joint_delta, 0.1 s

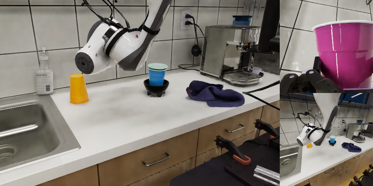R joints 28 41 2 -102 -98 94 39, 699 100 238, 61 -79 0, -16 -12 -98, 73. Camera -131 572 385, 79 -50 -35, -54 -84 0

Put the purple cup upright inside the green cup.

R516507449485500413176499
